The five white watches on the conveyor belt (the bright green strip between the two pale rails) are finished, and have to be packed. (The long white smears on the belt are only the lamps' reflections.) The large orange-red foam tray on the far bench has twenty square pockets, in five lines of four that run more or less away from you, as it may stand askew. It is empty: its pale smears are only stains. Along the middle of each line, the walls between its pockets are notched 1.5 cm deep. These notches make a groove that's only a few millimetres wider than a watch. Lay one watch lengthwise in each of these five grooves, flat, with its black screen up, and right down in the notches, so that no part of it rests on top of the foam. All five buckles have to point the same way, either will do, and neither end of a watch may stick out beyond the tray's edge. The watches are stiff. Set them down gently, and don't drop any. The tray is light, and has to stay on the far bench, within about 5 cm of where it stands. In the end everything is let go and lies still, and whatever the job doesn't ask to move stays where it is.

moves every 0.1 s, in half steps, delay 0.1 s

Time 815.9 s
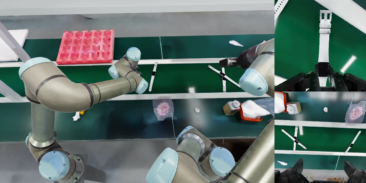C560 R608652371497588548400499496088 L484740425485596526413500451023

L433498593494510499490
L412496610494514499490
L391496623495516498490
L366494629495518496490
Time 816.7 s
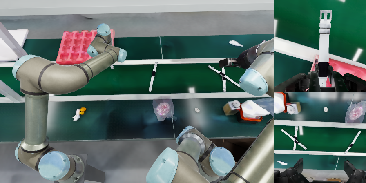C560 R608652371497588548400499496088 L442737467493597523405500469023

L281494605503522499490
L275494589504520500490
L279496571504520500490
L286496554506518501490
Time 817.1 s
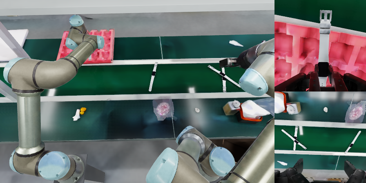C560 R608652371497588548400499496088 L402735486497597526402501483023

L304498538505516502490
L325498525505514502490
L356500515504512502490
L390500506504510502490
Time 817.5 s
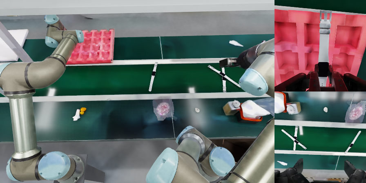C560 R608652371497588548400499496088 L367734493498596529400501493023

L434502501502506501490
L471502500
L493504501
L498504499
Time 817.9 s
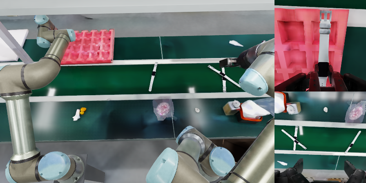C560 R608652371497588548400499496088 L356734494499595531400500496023

L498504499
hold
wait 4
L498510504
L496518509499498502490
